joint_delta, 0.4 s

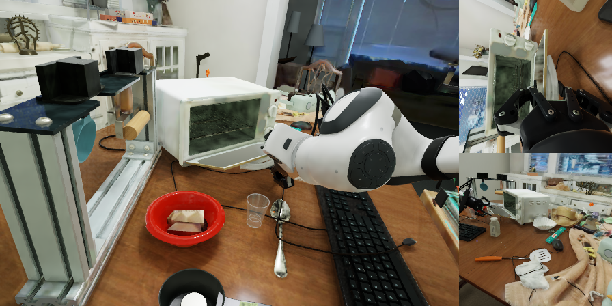R joints 84 70 -68 -138 -43 176 35, 555 -40 75, 52 -73 -44, -42 23 -88, 51. Camera 461 560 374, 28 -85 -45, -93 -36 10

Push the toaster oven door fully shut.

R499533515522511498523501
